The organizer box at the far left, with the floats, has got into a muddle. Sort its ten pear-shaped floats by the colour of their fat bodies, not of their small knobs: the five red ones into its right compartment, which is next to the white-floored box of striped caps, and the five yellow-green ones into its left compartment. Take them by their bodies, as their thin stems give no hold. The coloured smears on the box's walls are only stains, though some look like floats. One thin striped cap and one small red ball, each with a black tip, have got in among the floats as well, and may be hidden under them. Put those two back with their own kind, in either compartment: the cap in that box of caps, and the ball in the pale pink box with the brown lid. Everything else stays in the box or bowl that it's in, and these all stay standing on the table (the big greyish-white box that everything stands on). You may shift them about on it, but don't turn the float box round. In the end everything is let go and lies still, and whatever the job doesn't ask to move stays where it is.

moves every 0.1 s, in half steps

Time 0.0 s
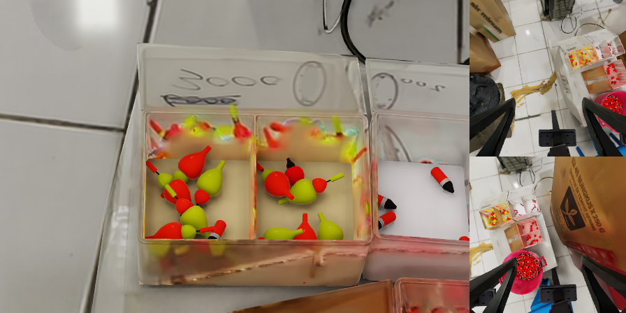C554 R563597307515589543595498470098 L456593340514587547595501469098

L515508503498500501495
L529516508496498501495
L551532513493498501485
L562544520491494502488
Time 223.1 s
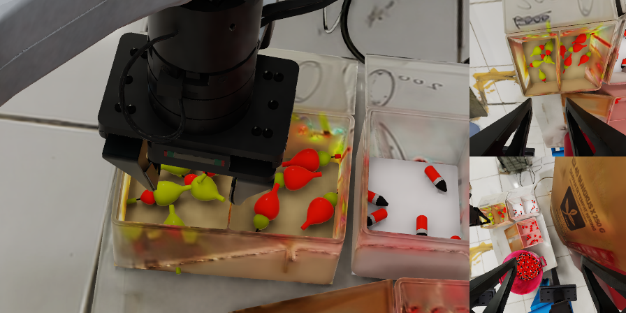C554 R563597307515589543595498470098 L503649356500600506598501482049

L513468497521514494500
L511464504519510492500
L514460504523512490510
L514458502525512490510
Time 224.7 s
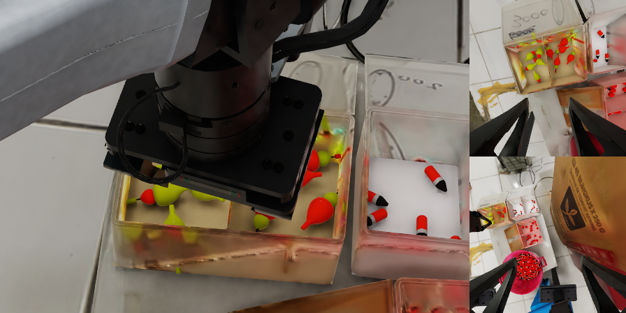C554 R563597307515589543595498470098 L506644354505598521596501471059

hold
hold
hold
hold
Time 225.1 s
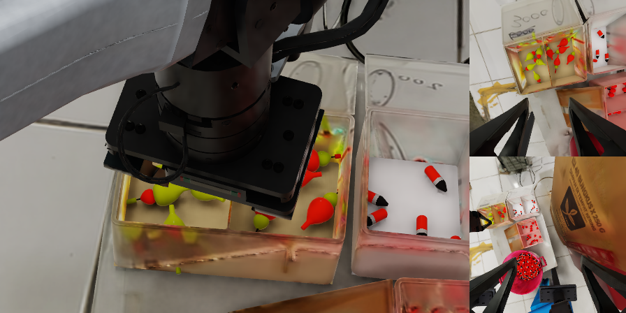C554 R563597307515589543595498470098 L507644354505598521596501471059

hold
hold
hold
hold
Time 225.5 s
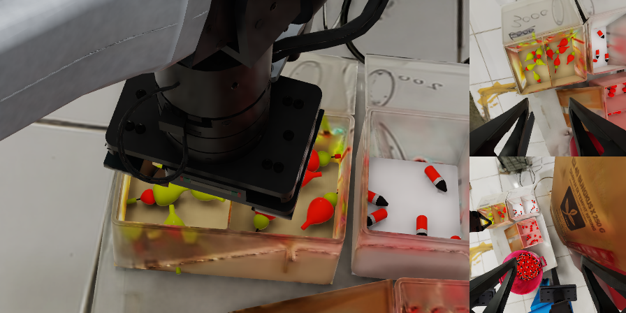C554 R563597307515589543595498470098 L507644354505598521596501471059

hold
hold
hold
hold
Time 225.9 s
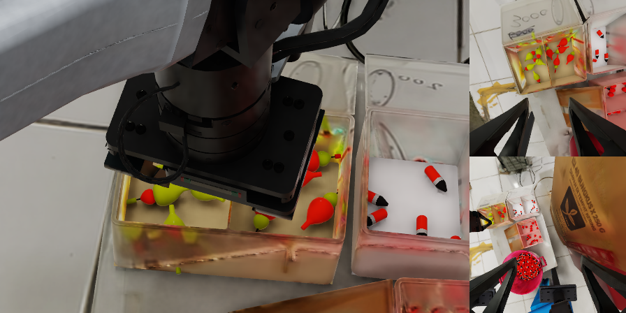C554 R563597307515589543595498470098 L507644354506598521596501471059

done
